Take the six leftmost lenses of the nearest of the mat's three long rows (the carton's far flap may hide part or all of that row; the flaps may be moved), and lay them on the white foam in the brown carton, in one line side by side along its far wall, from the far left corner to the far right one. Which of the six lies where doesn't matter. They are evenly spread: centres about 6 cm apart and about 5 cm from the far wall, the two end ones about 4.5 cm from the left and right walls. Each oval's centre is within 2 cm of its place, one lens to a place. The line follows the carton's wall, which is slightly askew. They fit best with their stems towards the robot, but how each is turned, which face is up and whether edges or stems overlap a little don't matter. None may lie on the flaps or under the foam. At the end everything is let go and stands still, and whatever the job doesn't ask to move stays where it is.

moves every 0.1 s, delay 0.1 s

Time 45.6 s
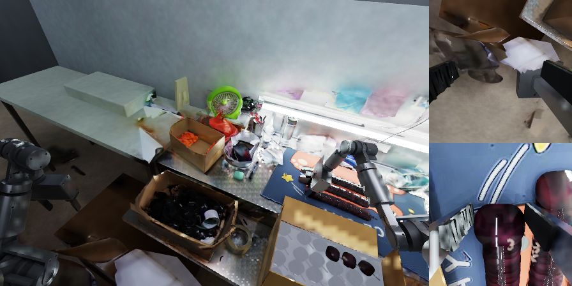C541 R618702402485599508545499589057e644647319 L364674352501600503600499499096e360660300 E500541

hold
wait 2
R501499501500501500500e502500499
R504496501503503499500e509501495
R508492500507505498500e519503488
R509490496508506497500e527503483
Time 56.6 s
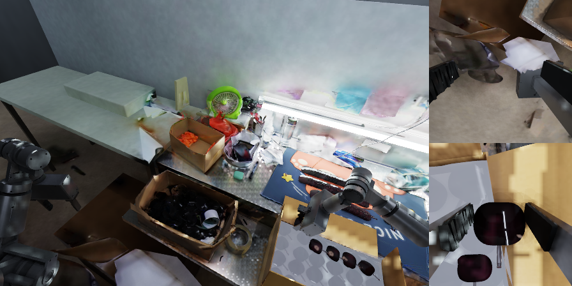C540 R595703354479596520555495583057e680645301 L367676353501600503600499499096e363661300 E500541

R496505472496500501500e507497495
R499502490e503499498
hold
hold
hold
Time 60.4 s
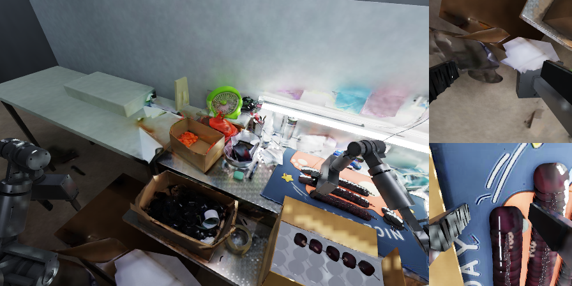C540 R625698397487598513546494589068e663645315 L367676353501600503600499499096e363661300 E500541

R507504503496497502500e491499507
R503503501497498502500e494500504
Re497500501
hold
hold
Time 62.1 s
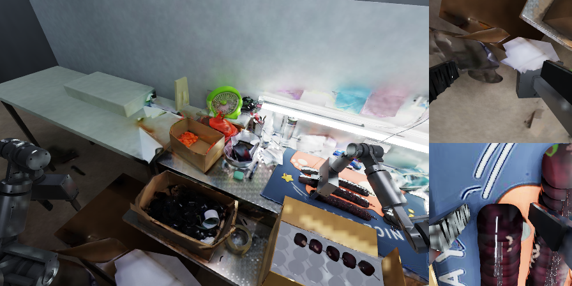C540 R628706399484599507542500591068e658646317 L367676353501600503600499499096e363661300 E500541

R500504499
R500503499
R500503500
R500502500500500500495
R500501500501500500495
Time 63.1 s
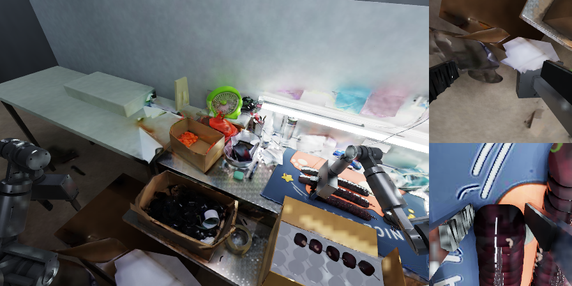C540 R628708399484598508542500591057e658647316 L367676353501600503600499499096e363661300 E500541

R500500499500500500495
R500500500500500500495
R500496500500500500506
R499492501
R499489501
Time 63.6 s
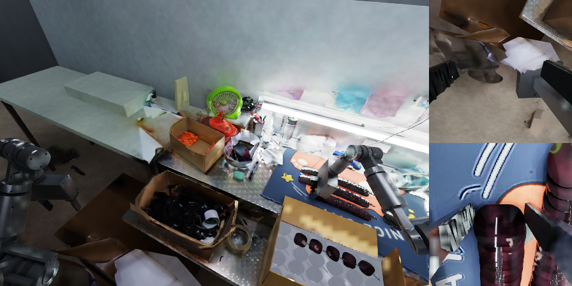C540 R628707398484598508542500591057e658647316 L367676353501600503600499499096e363661300 E500541

R499487501
R499493501
hold
hold
hold
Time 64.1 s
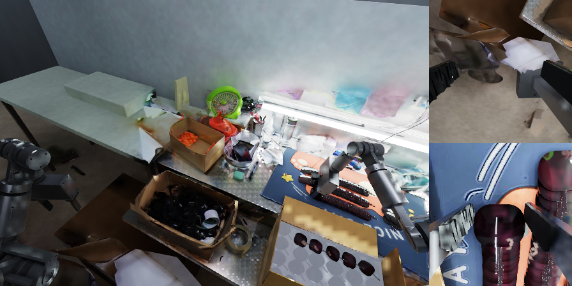C540 R627703399484598508542500591057e659646317 L367676353501600503600499499096e363661300 E500541

hold
R500499500501501500500e501500500
R497496502503502499500e504500497
R493494504505504498500e508500495
R488491503508505498500e512501492
R482490499510505500500e515502488
R474490492510505501500e518501486
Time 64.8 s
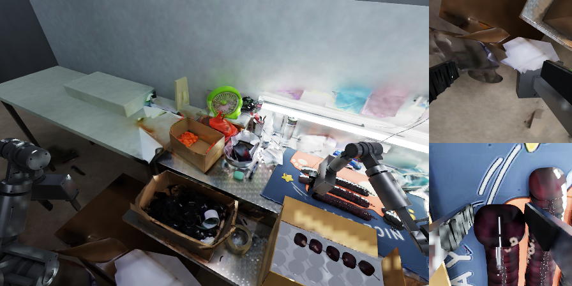C540 R622700400487597519548490587057e663646314 L367676353501600503600499499096e363661300 E500541

R466491483509504503500e519500486
R460494474508503505500e520500484
R456498462506502507500e520499484
R453500451503500509500e521498484
R455503443500499509500e519497485
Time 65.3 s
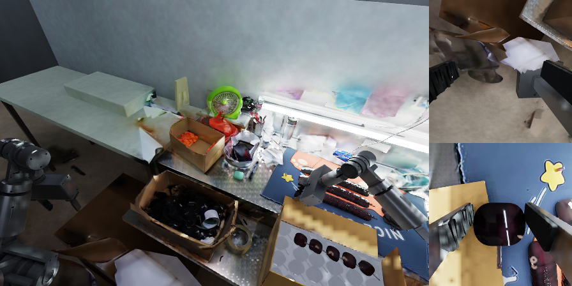C540 R601696386478592534556483581057e673646306 L367676353501600503600499499096e363661300 E500541

R459504438498499509500e517496486
R466504438496500509500e515496487
R473503444495499508500e513497489
R481502456495499506500e509497493
R490502474497500503500e505498496
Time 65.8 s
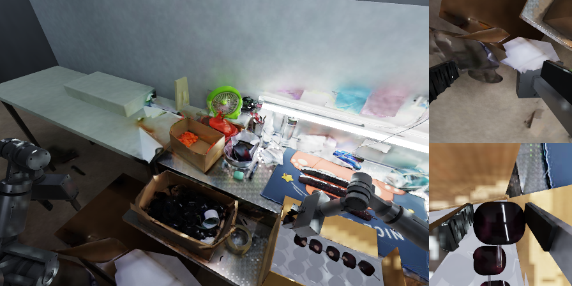C540 R582697355463589528557497582057e681644300 L367676353501600503600499499096e363661300 E500541

R497501490e502500498
R499500497
hold
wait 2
R500505499
R500510499
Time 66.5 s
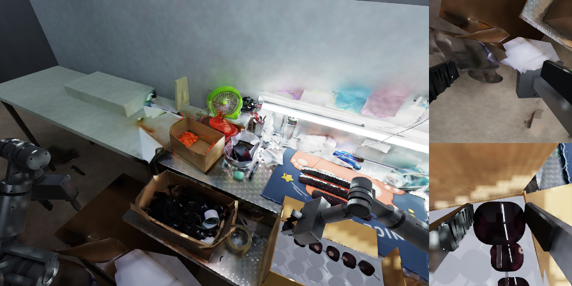C540 R580698350462588527557500582057e682644299 L367676353501600503600499499096e363661300 E500541

R500508499
R500507499
R500509500
R500509499
R499505499e497506494
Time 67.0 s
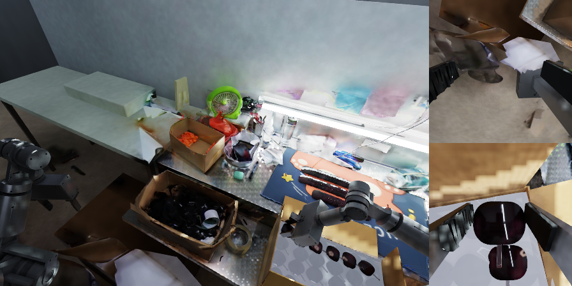C540 R580702350462588527557500582057e682645298 L367676353501600503600499499096e363661300 E500541

R499505499e496507493
R499506499
R500506500
R500505499
R500504499
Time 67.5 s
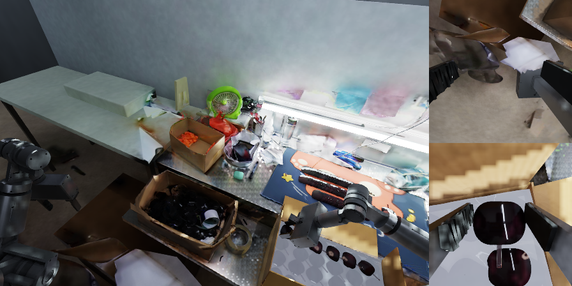C540 R580705350462588527557500582057e682647295 L367676353501600503600499499096e363661300 E500541

R500503500
R500503500
R500503499
R500502499500500500514e497505495
R500501500500500500510e497505495
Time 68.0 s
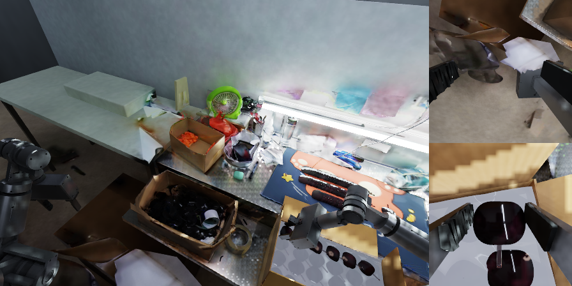C540 R580707350462588527557500582062e682647295 L367676353501600503600499499096e363661300 E500541

hold
R499499500
R499493500
R500488500
R500492500
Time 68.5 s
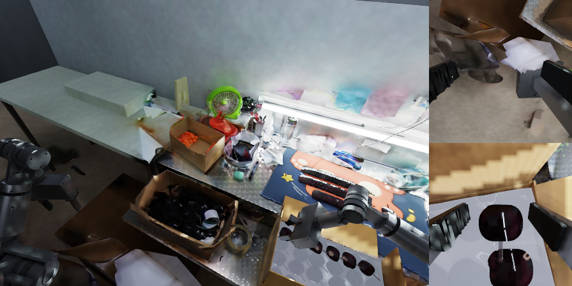C540 R580705350462588527557500582068e681648294 L367676353501600503600499499096e363661300 E500541

hold
hold
hold
R500498500499500500500e499499502
R500491499497499499500e498498509
R501481497496498497500e495495517
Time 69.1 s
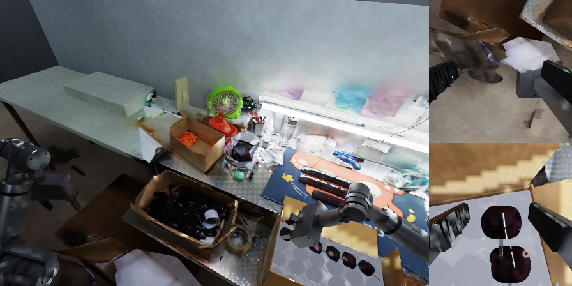C540 R580703350462589525556501583068e680647296 L367676353501600503600499499096e363661300 E500541

R502473495495496496500e493492524
R505467493495495494500e492489529
R510463492495495492500e491486531
R514461491495494492500e491484532
R517462491496494491500e493482530
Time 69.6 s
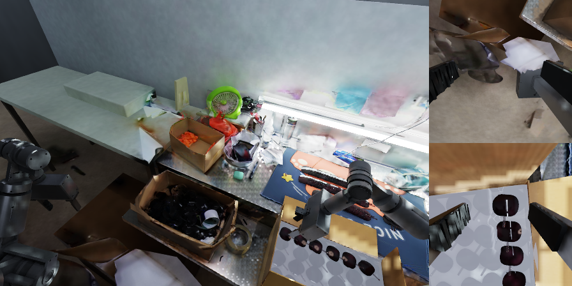C540 R585687345472595512549504587068e677642309 L367676353501600503600499499096e363661300 E500541

R520465492497494490500e493482528
R521469494499495491500e495483523
R517476496500497493500e497487516
R510486498500498496500e498492509
R503495500e499497503
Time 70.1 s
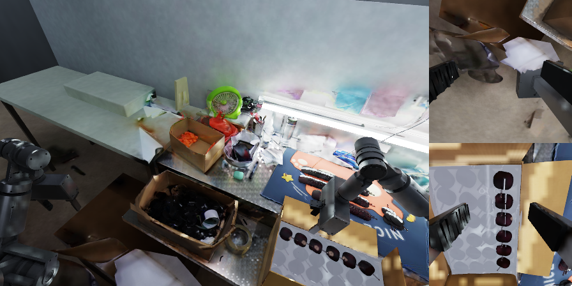C540 R595671340487599506542500591067e674633321 L367676353501600503600499499096e363661300 E500541

hold
hold
hold
hold
hold
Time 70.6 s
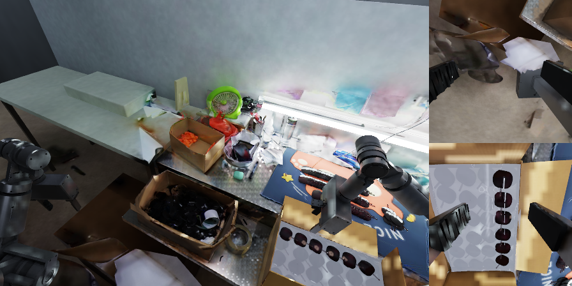C540 R595670340487599506542500591067e673633322 L367676353501600503600499499096e363661300 E500541

hold
hold
hold
hold
hold
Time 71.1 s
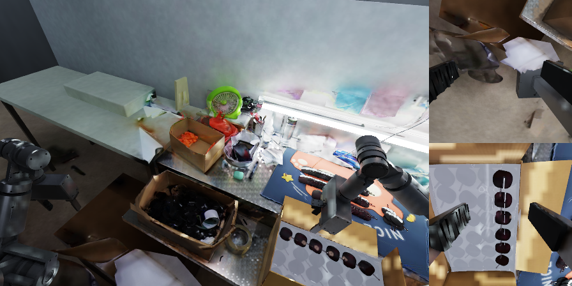C540 R595670340487599506541500591067e673633322 L367676353501600503600499499096e363661300 E500541

hold
hold
hold
hold
hold
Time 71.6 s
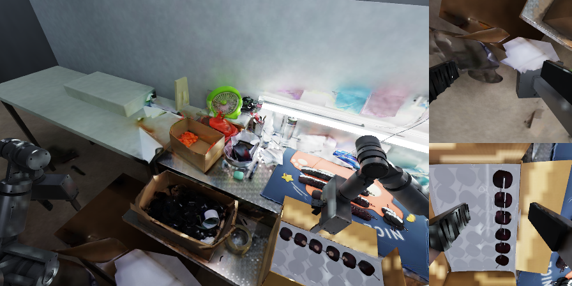C540 R595670340487599506541500591067e673633322 L367676353501600503600499499096e363661300 E500541

done
